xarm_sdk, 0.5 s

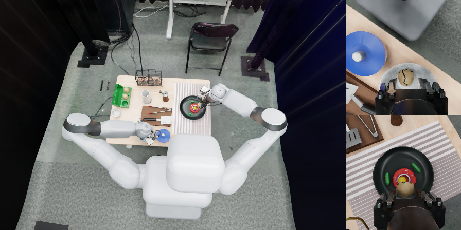R 532 -160 114, 10 23 -97, 92 -40 0, 43. L 298 227 37, 12 6 -99, -59 81 -2, 54. Camera -21 28 1351, 35 1 -94, 5 -100 1
right.set_servo_cartesian([531.6, -159.8, 114.0, 179.9, -14.7, 66.2])
right.set_gripper_position(417)
left.set_servo_cartesian([297.8, 227.2, 37.1, -178.8, 7.7, -144.0])
left.set_gripper_position(526)

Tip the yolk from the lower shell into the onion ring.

right.set_servo_cartesian([519.6, -135.5, 113.1, 180.6, -15.7, 64.9])
right.set_gripper_position(356)
left.set_servo_cartesian([297.7, 226.7, 60.2, -178.8, 7.6, -143.9])
left.set_gripper_position(533)
